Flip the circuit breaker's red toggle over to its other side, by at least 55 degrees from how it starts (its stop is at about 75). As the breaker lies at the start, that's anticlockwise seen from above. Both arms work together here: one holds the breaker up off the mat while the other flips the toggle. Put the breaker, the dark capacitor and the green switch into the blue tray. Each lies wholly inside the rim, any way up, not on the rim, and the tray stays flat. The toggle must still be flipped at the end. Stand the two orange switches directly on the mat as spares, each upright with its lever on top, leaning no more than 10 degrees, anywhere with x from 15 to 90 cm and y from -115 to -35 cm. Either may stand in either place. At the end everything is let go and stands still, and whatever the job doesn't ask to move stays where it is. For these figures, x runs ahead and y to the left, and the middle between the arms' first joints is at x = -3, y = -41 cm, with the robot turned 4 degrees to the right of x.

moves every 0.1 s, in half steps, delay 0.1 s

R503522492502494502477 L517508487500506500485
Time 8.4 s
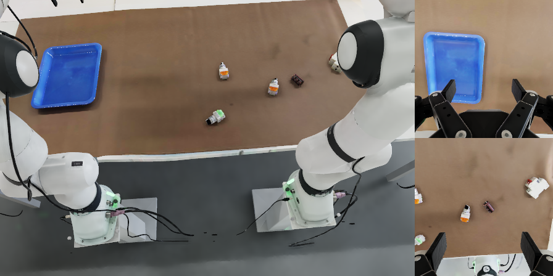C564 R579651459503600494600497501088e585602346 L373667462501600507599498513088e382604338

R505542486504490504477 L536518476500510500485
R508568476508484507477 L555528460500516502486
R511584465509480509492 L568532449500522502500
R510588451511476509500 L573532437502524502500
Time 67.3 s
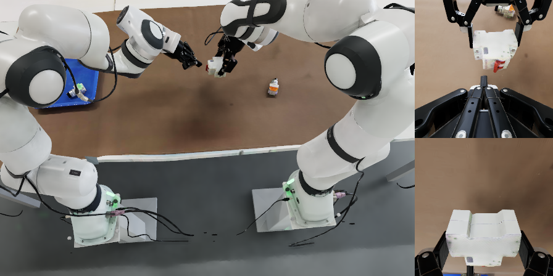C564 R502718433456589491514498401079e576603345 L486717436565576507512498401000e397608343

R484500505504502506490 L516506507
R486502505504502506490 L512506505
R490502503 L508506505
L508504505
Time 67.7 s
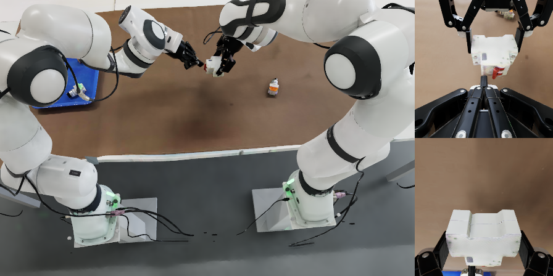C564 R500718433453588493513499401079e576603345 L487717436565576507512498401000e398608344

L508504505
L508504505
R504500498 L506504502
R504500498 L504504502
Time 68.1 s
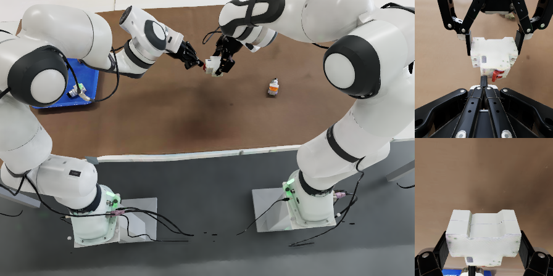C564 R499718434453588493513500401079e576603346 L488718437564576508513499401000e398608344

R504500496
R504500496
R504500496
R504500496
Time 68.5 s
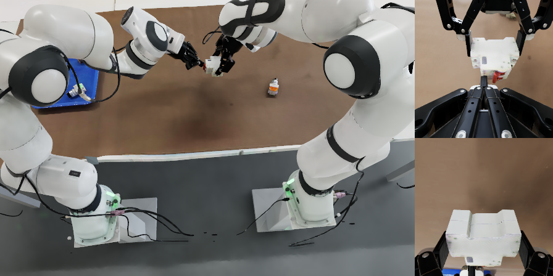C564 R500719433453588493513499401079e576603346 L488718437564576509514500401000e398608344

R504500498
R504498498
R504498498
R502498498
R502496498 L504500494
R502496500 L511500489
R502496500 L511500481
R502496500 L510500477
R502496498 L508500478
R500496498 L506500472
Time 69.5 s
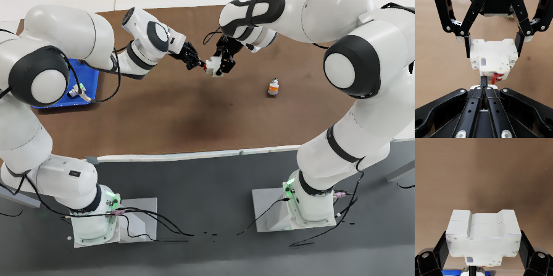C564 R500719433453588493513499401079e576603346 L489718436564576509513500401000e398608344

R500494498 L504498468
R498494500 L504498468
R498494500 L502496466
R498494502 L503496462
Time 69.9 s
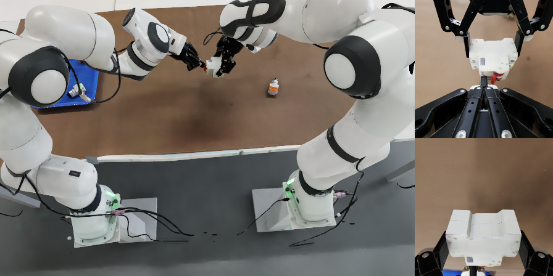C564 R500719433453588493513499401079e576603345 L490718436564577509513500401000e399608344

R496496502 L503496462
R496496502 L503496462
R496498502 L503496462
R496498502 L503496462
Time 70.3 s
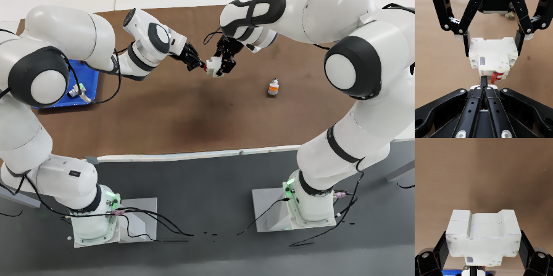C564 R500719433453588493513500401079e576603345 L489719435564577509514500401000e399608343

R496498502 L503496464
R496498502 L504494472
R496500502 L499492490
R496500502 L498492502
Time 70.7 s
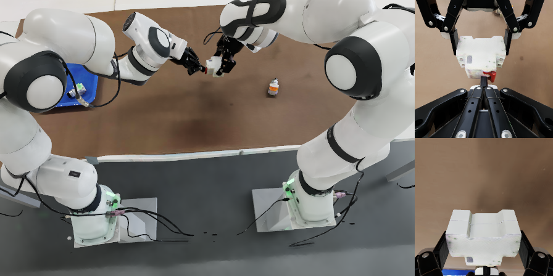C564 R500718433453588493514500401079e576603345 L490718430563577509515499401000e399607341

R500502504 L502496504
R500504506 L502498506
R500504506 L502498506
R500504506 L502498504
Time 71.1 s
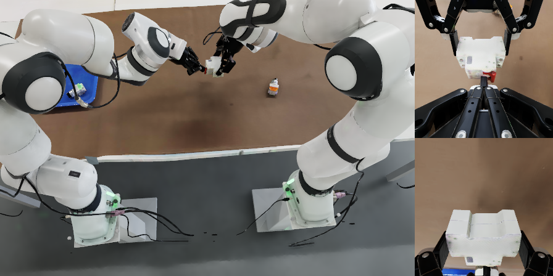C564 R500718433453588493514500401079e576603344 L490718430564577509514500401000e399607340

R500504506 L502498504
R500504506 L502498504
R500504506 L502498504
R500504504 L502500504
R500504504 L502500504
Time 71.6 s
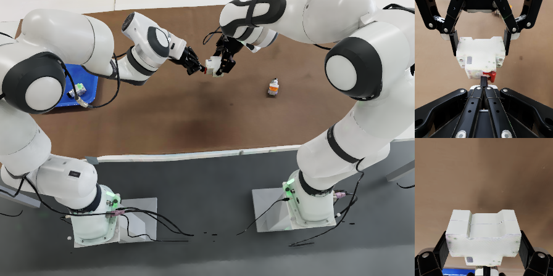C564 R500718433453588494514500401079e576603344 L490718430564576509514500401000e398607340

R500506504 L502500504
R500506504 L502502504
R500504504
L502504502
